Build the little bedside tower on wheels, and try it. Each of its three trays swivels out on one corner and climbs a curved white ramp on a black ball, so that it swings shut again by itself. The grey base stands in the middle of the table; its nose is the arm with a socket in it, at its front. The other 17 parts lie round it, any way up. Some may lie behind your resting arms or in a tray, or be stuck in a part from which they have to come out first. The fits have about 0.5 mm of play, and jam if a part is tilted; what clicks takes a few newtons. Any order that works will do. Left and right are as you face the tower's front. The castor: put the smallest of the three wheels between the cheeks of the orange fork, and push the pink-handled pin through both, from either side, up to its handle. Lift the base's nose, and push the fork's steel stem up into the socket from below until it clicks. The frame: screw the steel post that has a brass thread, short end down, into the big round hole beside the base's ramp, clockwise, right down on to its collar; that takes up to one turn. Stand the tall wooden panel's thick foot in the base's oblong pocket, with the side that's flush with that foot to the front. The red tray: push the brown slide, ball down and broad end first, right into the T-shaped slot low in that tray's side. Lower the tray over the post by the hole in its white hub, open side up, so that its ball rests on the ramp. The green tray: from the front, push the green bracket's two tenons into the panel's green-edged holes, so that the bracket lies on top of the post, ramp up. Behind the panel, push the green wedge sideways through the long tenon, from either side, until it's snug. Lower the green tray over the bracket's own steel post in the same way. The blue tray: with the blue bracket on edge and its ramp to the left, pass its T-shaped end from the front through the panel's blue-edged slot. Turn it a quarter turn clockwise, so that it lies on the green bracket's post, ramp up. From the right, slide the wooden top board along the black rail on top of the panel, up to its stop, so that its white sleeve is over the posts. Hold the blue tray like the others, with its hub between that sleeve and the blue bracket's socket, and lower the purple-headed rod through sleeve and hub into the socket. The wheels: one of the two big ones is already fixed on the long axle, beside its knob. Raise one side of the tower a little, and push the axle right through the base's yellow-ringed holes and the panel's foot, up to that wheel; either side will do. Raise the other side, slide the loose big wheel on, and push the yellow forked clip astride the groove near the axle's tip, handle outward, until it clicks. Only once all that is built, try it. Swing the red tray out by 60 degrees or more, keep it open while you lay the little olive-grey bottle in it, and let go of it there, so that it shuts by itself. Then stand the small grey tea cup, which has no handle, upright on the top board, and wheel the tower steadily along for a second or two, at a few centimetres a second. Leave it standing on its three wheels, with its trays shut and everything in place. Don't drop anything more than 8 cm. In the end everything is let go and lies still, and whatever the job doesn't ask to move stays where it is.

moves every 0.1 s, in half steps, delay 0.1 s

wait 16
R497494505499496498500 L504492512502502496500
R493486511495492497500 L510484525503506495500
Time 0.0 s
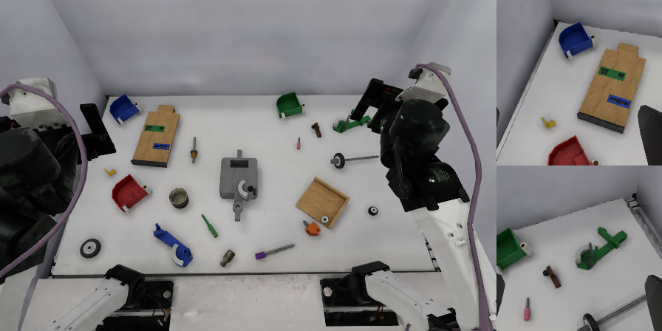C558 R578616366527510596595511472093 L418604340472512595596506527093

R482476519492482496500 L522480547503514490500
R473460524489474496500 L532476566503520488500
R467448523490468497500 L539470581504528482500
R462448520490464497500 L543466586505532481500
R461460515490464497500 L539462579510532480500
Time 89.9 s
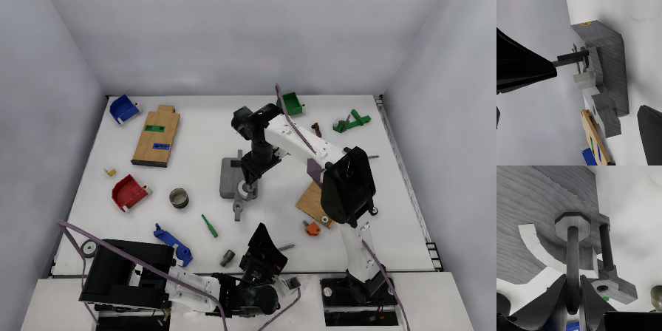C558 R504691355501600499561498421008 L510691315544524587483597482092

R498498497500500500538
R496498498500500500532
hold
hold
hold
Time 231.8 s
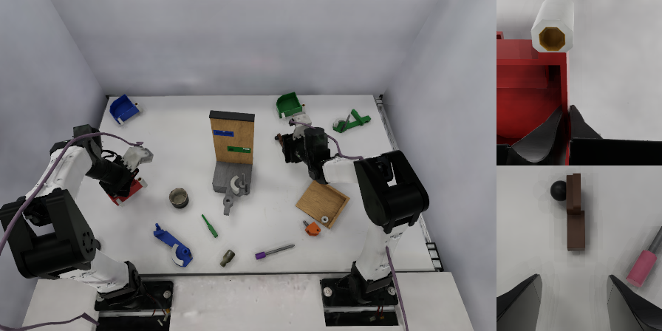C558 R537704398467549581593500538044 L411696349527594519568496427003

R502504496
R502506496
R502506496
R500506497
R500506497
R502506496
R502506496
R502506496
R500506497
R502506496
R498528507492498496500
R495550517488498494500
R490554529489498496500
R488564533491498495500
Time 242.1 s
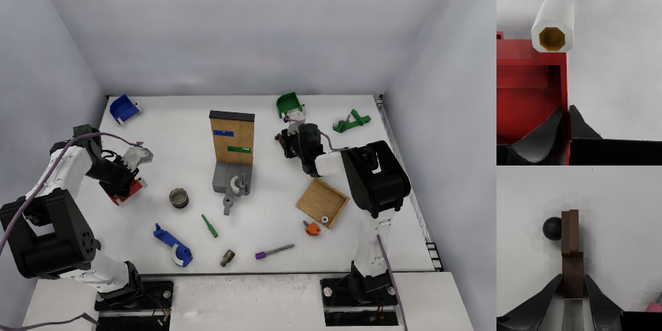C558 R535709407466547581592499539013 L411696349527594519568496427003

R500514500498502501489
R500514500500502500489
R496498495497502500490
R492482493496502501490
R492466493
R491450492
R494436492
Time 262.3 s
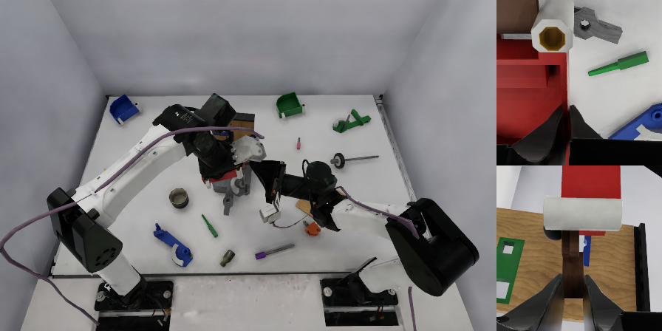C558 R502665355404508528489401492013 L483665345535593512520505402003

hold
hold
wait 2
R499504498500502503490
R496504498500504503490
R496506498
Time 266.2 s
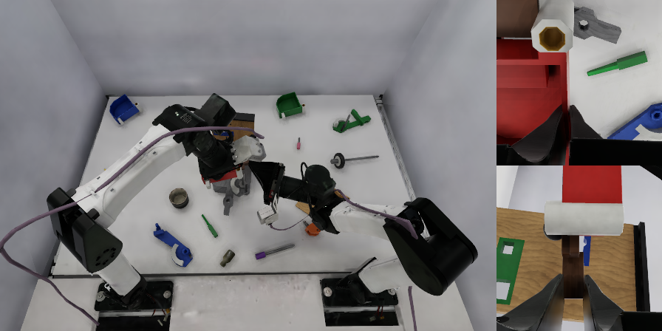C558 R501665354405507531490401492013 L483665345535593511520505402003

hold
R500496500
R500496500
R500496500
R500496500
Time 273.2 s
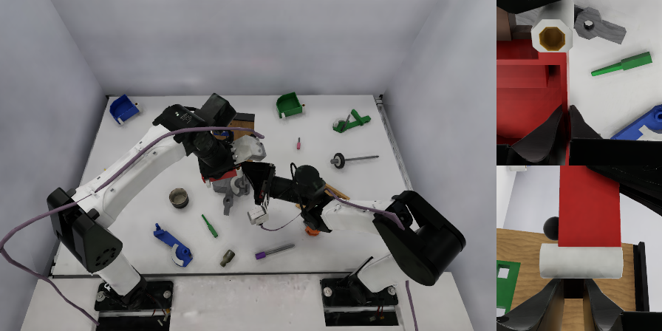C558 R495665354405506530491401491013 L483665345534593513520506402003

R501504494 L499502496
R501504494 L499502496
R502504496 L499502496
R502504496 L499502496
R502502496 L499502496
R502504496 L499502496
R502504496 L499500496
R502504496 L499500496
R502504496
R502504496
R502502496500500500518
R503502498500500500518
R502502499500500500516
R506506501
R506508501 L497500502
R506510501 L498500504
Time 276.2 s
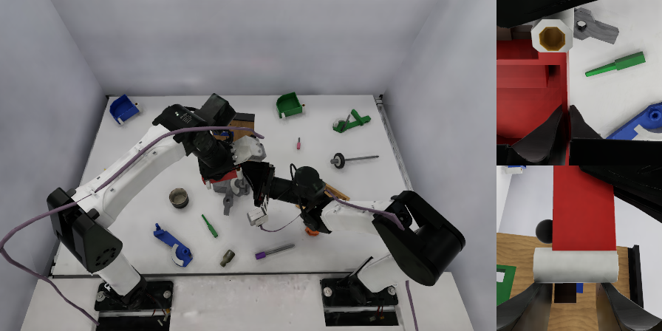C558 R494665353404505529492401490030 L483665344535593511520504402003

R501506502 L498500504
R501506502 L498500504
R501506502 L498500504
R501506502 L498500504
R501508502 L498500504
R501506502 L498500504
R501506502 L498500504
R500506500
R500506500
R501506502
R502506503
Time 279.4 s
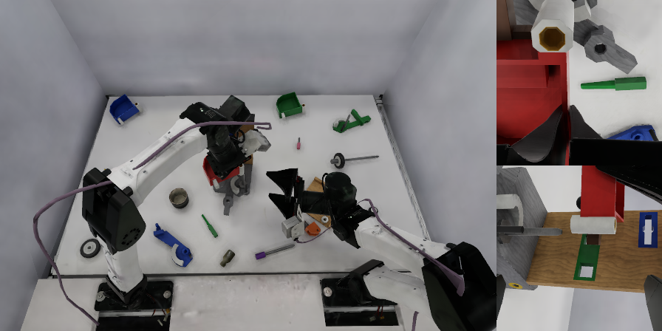C558 R514674343405520522485404524092 L486675352523597512545500411003

L506496501
L504496499
L504496499
L504496499
L504496499
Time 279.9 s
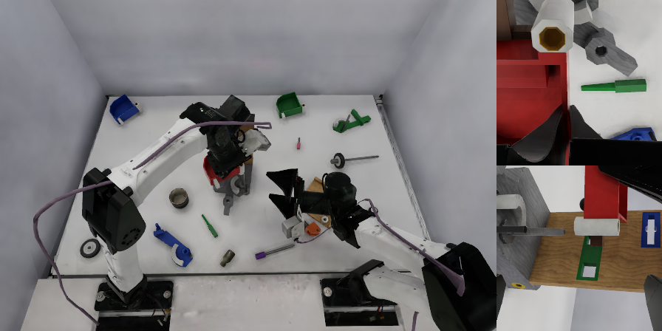C558 R515675343405521522485404525092 L486675352523596512546500411003

R501496502 L504496499
R498496501 L504496499
R498496501 L503498500
R498494501
R498494501
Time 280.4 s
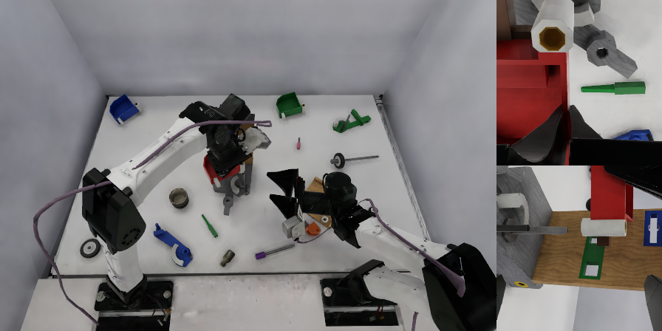C558 R515675343405521522485404525092 L486674352524596513548500412003

R498494501 L500504497
R498496501 L500504497
R498496501
R498496501
R498496501
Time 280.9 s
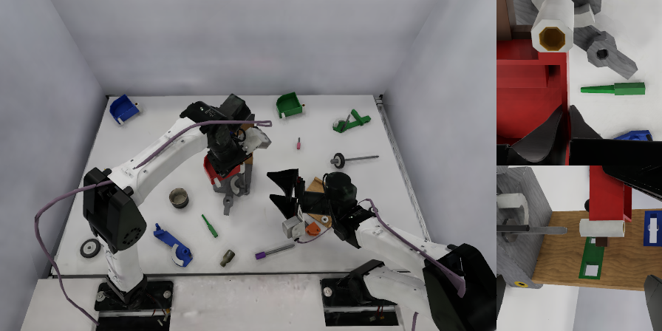C558 R515675342405521522485404525092 L487674352523596513548500412003

R498496501
R498496501
R498496501 L502506496
R498496501 L502510496
R498496501 L505514496
R500496503 L505520496
R498496501 L503520498
R498496501 L502520499
R500496503 L499518498
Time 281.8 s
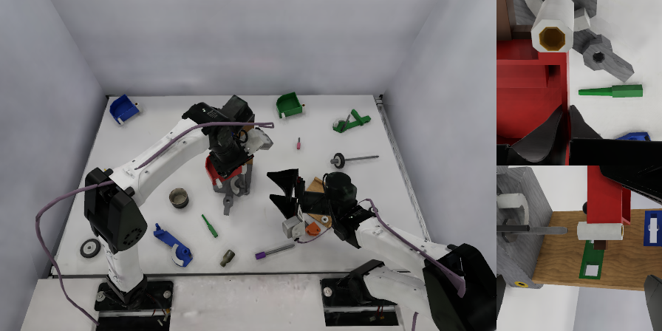C558 R515675342405521522485405525092 L488675352524596513547500412003

R498496501 L499518498
R498496501 L498514497
R498496501 L499510498
R498496501 L499510498
R498496501 L499510498
R498496501 L499510498
R498496501 L499510498
R500496503 L499510498
R500496503 L498510497
R500496503 L498510497
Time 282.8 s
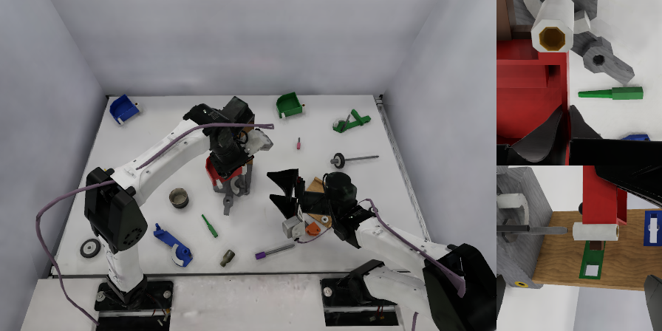C558 R515675342405521522485405525092 L488676352523596513548500412003

R498496501 L499506498
R498496501
R498496501
R500496503
R500496503 L501504502
R500496503 L501506502
R498496501 L501510502
R498496501 L500514500
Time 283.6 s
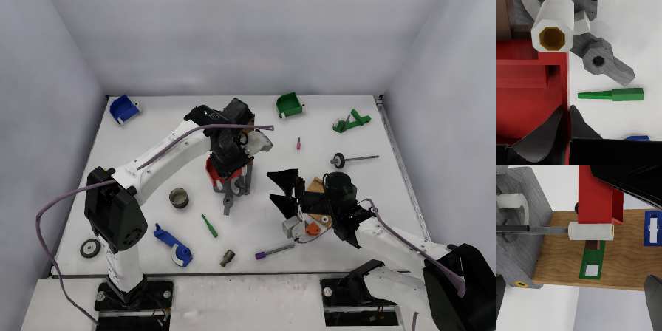C558 R515675342405521522485405525092 L488677352523596513548500412003

R500496503 L498516501
R500496503 L498518501
R500496503 L501512502
R500496503 L501508502
R498496501
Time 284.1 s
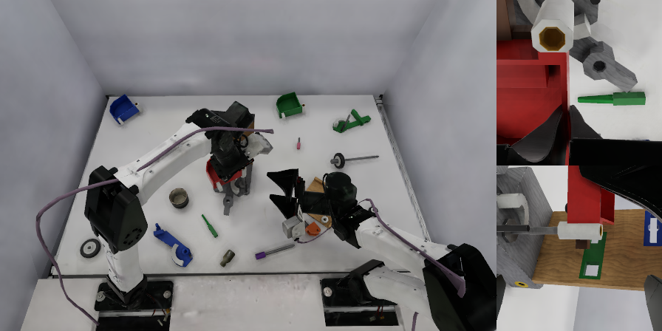C558 R515675342405521522485405525092 L488680352523597512548500412003

R498496501
R498496501
R500496503
R500496503
R500496503
R498496501
R498496501
R500496503
R500496503
R500496503
R498496501 L500512500
R498496501 L500526500
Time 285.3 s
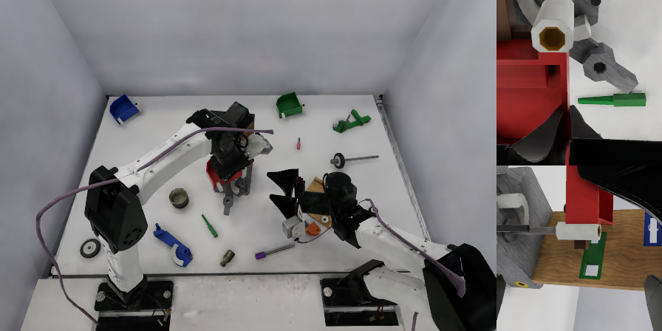C558 R515675342405521522485405525092 L488680352523597512548500412003

R498496501 L500536500
R500496503 L501534502
R500496503 L501528502
R500496503 L501524502
R498496501 L501520502
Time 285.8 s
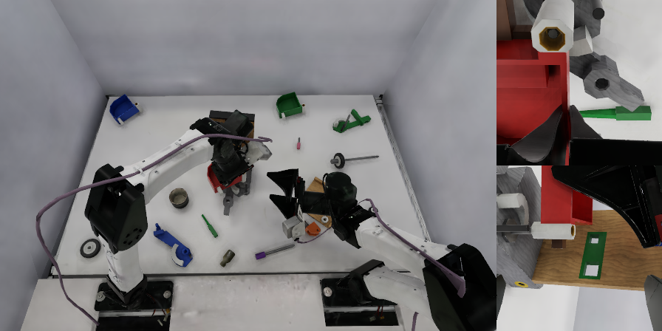C558 R515675342405521522485405525092 L488687352522597512548500412003

R498496501 L501512502
L501510502
R500496503 L501510502
R500496503 L501514502
L501516502
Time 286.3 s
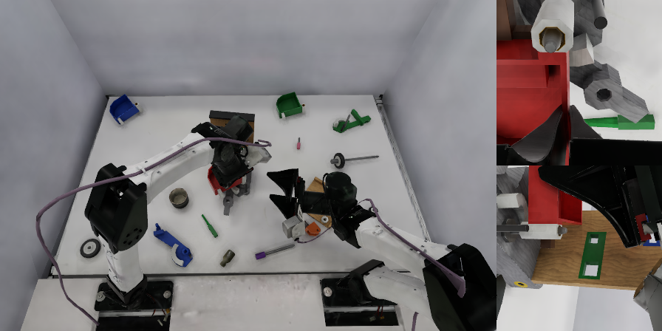C558 R515675343405521522485404525092 L488691352523597512548500412003

L501512502
L501506502
hold
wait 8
L501502502500502497518
L501502502500502497518
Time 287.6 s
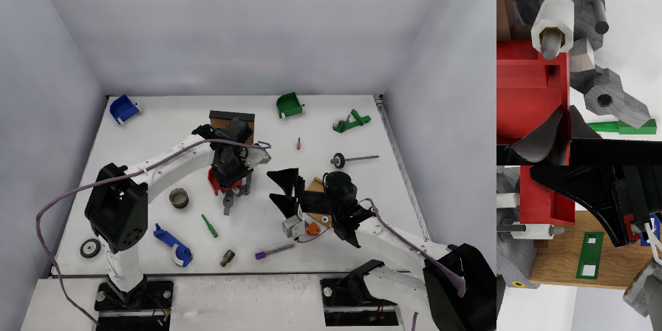C558 R515674343405521522485404525092 L488692352523597513548500412004

L502502499499502498516
L499496493
L497496490
L495496491
L497496490
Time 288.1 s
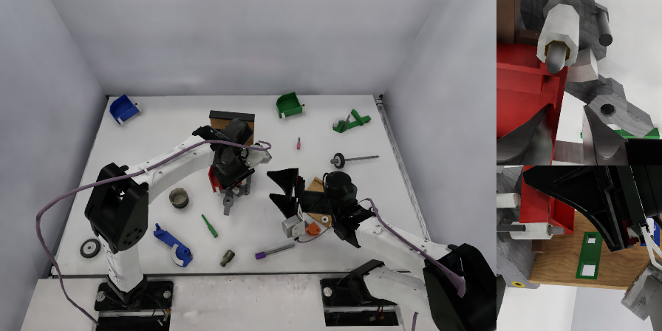C558 R515674343405521522485404525092 L489693353524596514548501412020

L495496491
L497496490
L497496490
L497496490
L495496491
L495496491
L497496490
L497496490
L497496490
L495496491
L495496491
L495496491
L495496491
L492466486498502501500
L489436483
L489430486
L483410485
L474400480
L475410479
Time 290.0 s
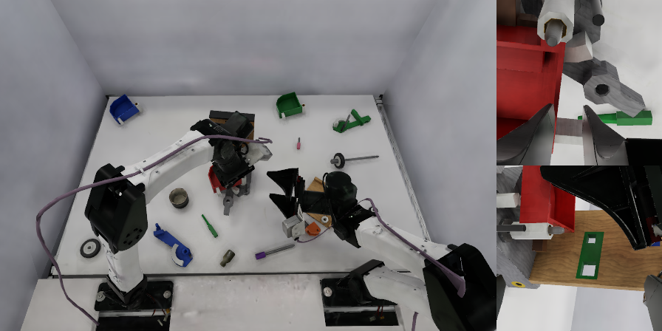C558 R515674343405521522485404525092 L488687352523597512547500412020

R512500529490510503492 L479426483505500496500
R525500557479520506492 L483454488
R525500557479520506494 L485472491
R530500563473524508491 L490494497502500499500
R534500565470526511491 L492510503501498502500
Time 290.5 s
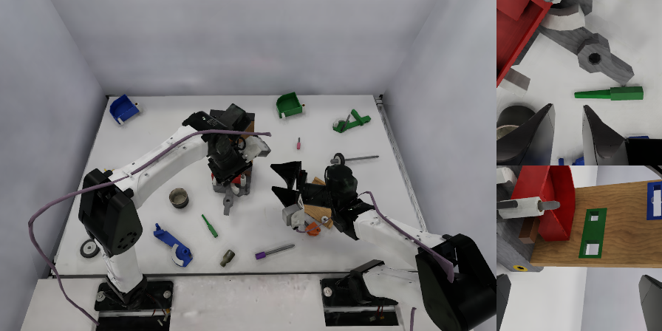C558 R517675350406521528489406533084 L486680350523597512547500412020

R530500558475524510493 L492514503
R538504564473526511490 L494512505
R544504565471528512491 L495506507
R539504559475524510494 L496502508
R544504562473526511491 L495502507
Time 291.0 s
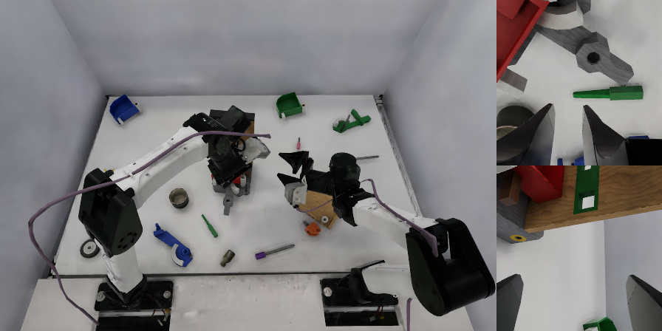C558 R524675362410521539500412548069 L486681349523597511547499412020

R547506562470528514491 L495502507
R543510555474526513493 L495502507
R550512557471528515490 L495502507
R553514558471528515491 L495502507
R549508553476524514494 L495502507
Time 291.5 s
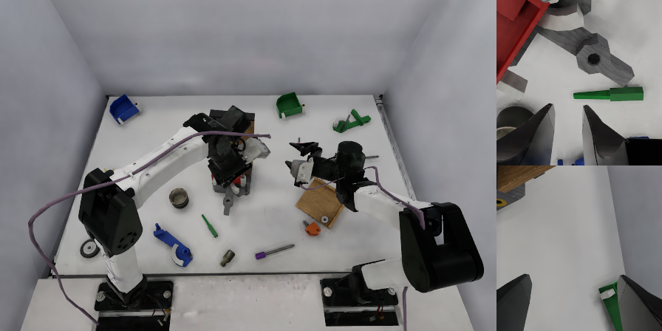C558 R531676373415522549515421560055 L486681350523597511547499412020

R555508556477526516491 L495500507
R558512554474528518491 L494500505
R553512548477526516493 L494502505
R561512551476528519495 L494500505
R564512552476528519495 L494500505
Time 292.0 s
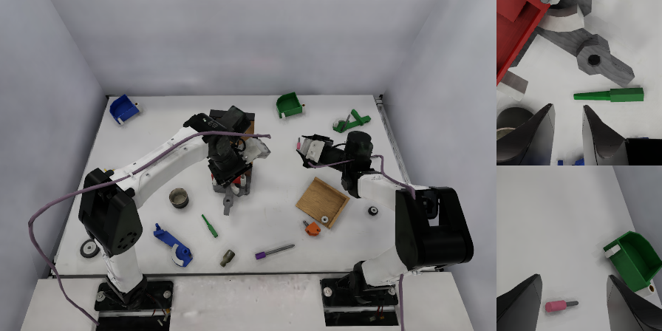C558 R542678384422522559532433567043 L486681350523597511547499412020

R558510548478526517500 L494500505
R564512549478528520500 L494500505
R567514546478528520500 L494500505
R562514540479526519500 L494500505
R571516541480528520500 L494500505
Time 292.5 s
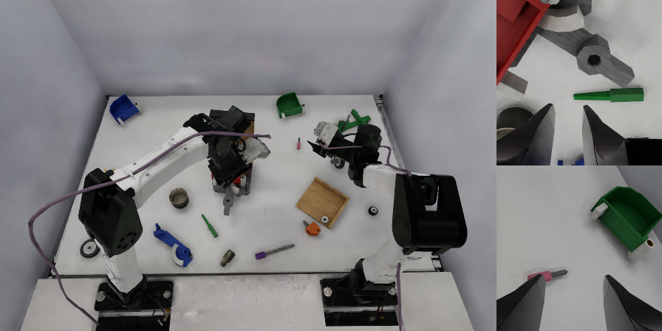C558 R553681393430523568549446569039 L486681350523597511547499412020

R572516540479528522500 L494498505
R565516538480526520500 L495496507
R574518539482526522500 L495494507
R577520536480528523500 L497494505
R570518531483526521500 L495494504
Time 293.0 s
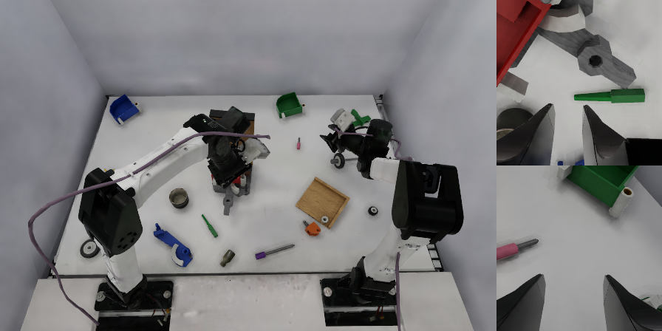C558 R564684400438523575564460566039 L486682350523597511547499412020

R576518532483526524500 L495494504
R576518529484528525500 L495494504
R574516529486526524500 L495494504
R581520525486528524500 L495494504
R583520524486528524500 L495496504
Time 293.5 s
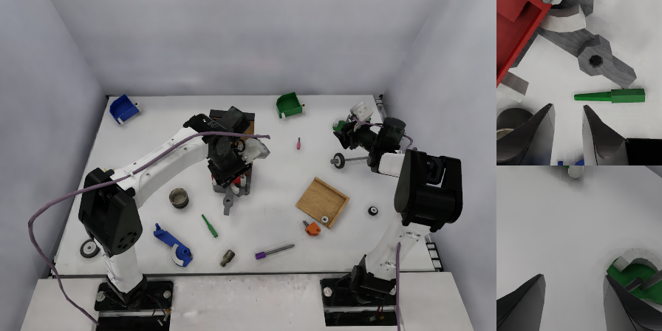C558 R579688407448524582578476557039 L486682350523597511547499412020

R577518523487526523500 L497496502
R573520521487526523500 L498496501
R563518519489522521500 L498494501
R555516518492520519500 L498494501
R548512516494516515500 L500494500
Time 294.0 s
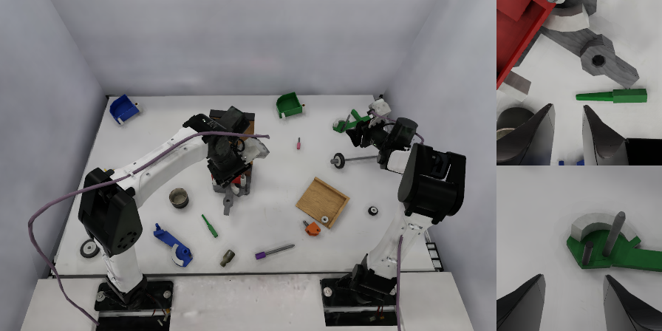C558 R593693412458525587589494545039 L485682350522597512548500412020

R529510520497512510500 L500494500
R513506523499508506500 L500494500
R503504523500506503500 L500494500
R500504520 L500494500
R498504520 L500494500
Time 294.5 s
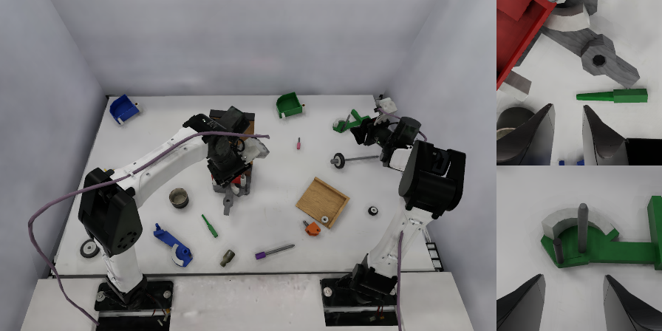C558 R598695415462524589592500540039 L485682350522597512548500412020

R493504521 L500494500
R490506520 L500494500
R492506516 L500496500
R497504510
R498504504
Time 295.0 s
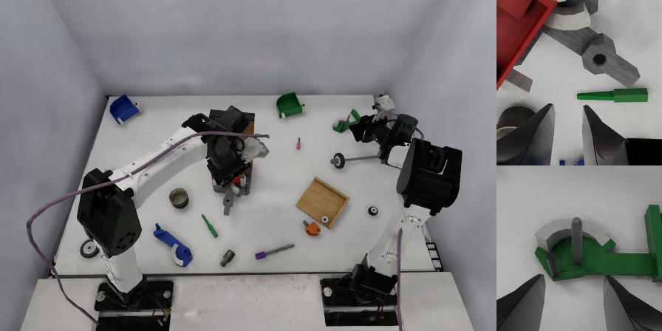C558 R598695418462524589592500539039 L485681350523597513548500412020

R497502502
R497502502
R497502502
R497502502
R497502502
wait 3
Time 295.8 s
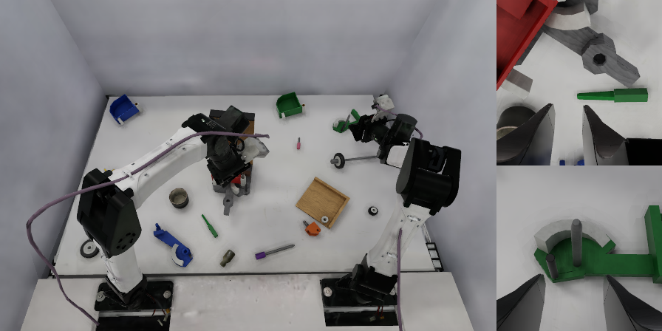C558 R597696419463525589592500539039 L485681350523597513548500412020

hold
R494508512497502502500
R485514527494502502500
R481516538494500502500
R480516536494500502500
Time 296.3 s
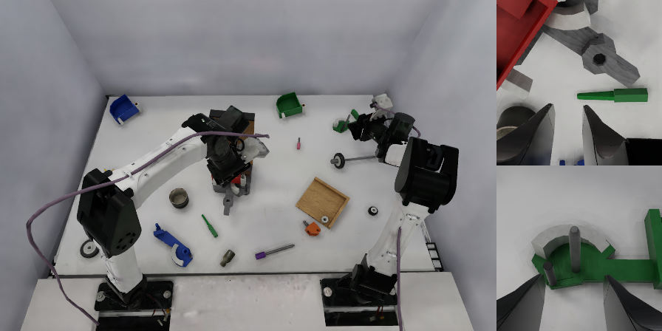C558 R596696421463524590592500538039 L485681350523597513548500412020

R487516523492500503500
R494516515491502502500
R496516514491502502500
R493514513492502503500
R493514508492500503500
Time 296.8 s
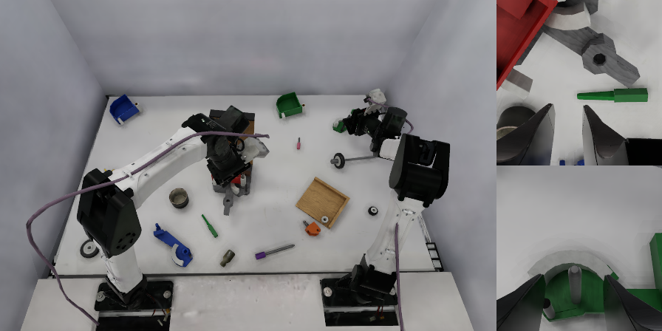C558 R594697427463525590592500538039 L485681350523597513548500412020

R494516505492500503500
R497514505494500502500
R497512502494500502500
R497512500494500502500
R499504498497500500500
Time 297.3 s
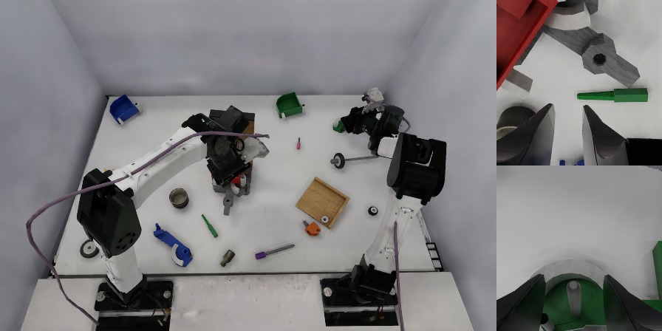C558 R593698429463525589592501538039 L485681350523597513548500412020

R500498500500500500500
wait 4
R500498500500498500478
R500498500500498500478
R500498500500498500484
hold
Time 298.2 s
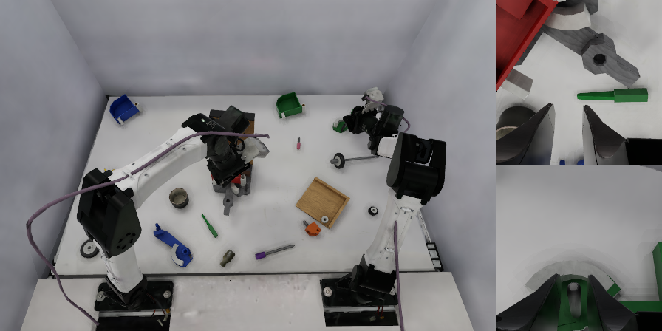C558 R593698430463525590592500538018 L485681350523597513548500412020

hold
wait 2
R500502497497498500484
R500502497497500500484
R500504497499500498491
R500504497499500498494
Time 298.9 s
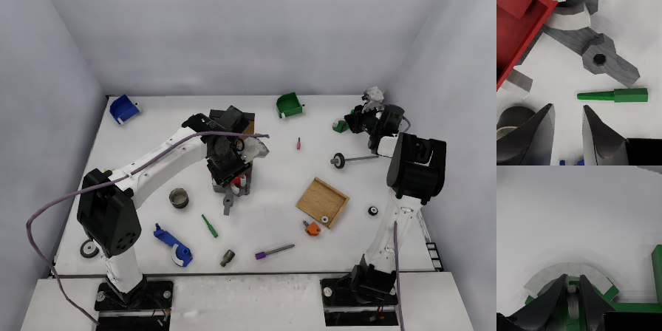C558 R593698430463525589592500538008 L485681350523597513548500412020

R500504497499500498494
R500504497499500498494
R498472494500496497494
R495438491502494496494
R495424491502494496494
R494408489503494498494
R494396492508496497494
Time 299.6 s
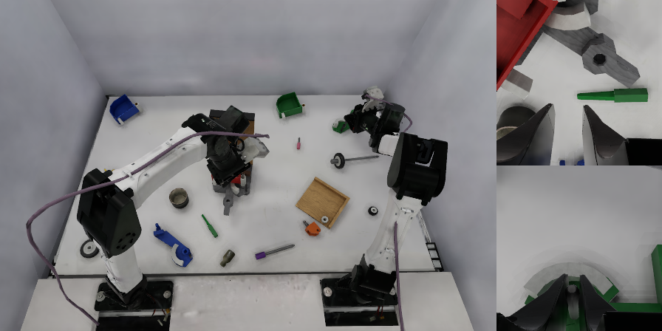C558 R593697429461528588592502540008 L485681350523597513548500412020

R498384497512496496494
R500394500513498494494
R501408502516498495494
R501434502513498494494
R502450503512500496494
